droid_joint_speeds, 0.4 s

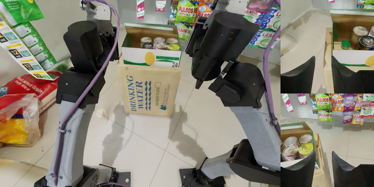R joints 44 85 128 -39 63 2, 313 -140 571, 95 -32 3, -32 -94 -11, 28. L joints -16 80 118 -39 -10 3, 365 156 538, 99 -11 -2, -11 -99 -5, 28. Camera -81 65 797, 63 -1 -78, -5 -100 -2

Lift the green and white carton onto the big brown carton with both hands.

[0.00, 0.00, 0.00, -0.02, -0.01, 0.00, 0.67, 0.00, -0.01, -0.02, 0.02, -0.01, -0.01, 0.67]
